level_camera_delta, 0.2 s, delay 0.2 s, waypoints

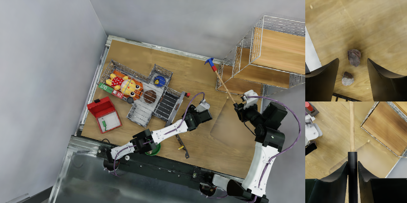R 432 843 135, -22 69 68, 90 -13 42, 18. L 247 1072 114, 30 87 39, 80 0 -60, 56. Camera 1117, 0 98 19, 100 0 0

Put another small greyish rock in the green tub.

R500501500500500500482 L503523499500500500501
